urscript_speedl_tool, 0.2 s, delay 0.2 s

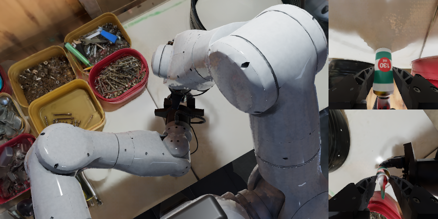R 48 876 263, 9 99 6, -25 8 -96, 35. L 54 940 271, 9 55 83, -99 11 3, 35. Camera 994, 0 97 22, 100 0 0

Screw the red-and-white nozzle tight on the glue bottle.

speedl(in_tool([0.000, 0.000, 0.000, 0.00, 0.03, 0.01]), a=5) # right
rq_move(205) # right
speedl(in_tool([0.000, 0.000, 0.000, 0.00, 0.00, 0.00]), a=5) # left
rq_move(255) # left
